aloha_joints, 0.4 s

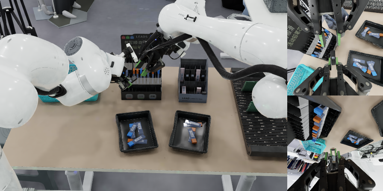R joints 28 31 5 -76 31 117 78, 589 88 192, -10 53 -84, -85 -49 -21, 33. L joints -56 -1 29 -135 -43 168 77, 567 145 145, 44 -43 -79, -85 -48 -21, 15. Camera -405 53 968, 74 2 -68, 3 -100 0
[-0.974, -0.014, 0.506, -2.362, -0.753, 2.924, 1.350, 0.18, 0.494, 0.536, 0.084, -1.334, 0.545, 2.034, 1.364, 0.40]

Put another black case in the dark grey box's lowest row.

[-0.974, -0.014, 0.508, -2.362, -0.748, 2.921, 1.346, 0.00, 0.501, 0.550, 0.088, -1.337, 0.546, 2.054, 1.363, 0.40]
